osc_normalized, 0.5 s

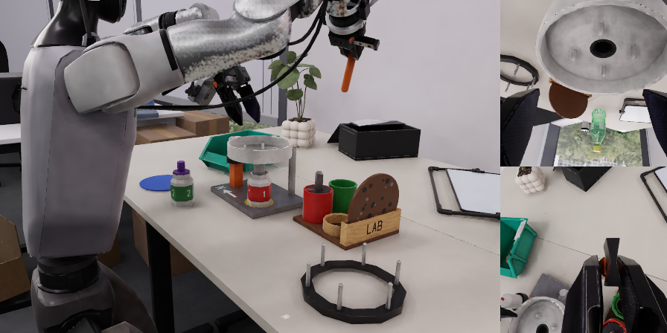R 436 -87 301, 65 48 -58, 44 -87 -23, 12. L 292 31 183, 23 -50 -84, 81 58 -12, 74. Camera -116 -660 327, 49 82 -29, 86 -51 0

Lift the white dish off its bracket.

[0.073, -0.151, -0.339, -0.155, 0.125, -0.529, 1.00, 0.042, -0.030, -0.115, 0.275, -0.001, 0.174, -0.79]
